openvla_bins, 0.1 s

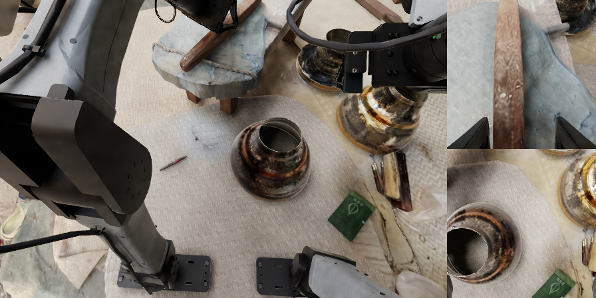R 218 -99 314, 5 -3 100, 100 2 -5, 98. L 1 -260 434, 51 -11 86, 72 60 -34, 47. Camera 579, -3 -44 -90

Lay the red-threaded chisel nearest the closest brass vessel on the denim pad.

128 128 128 128 128 128 255 121 136 124 127 128 130 123
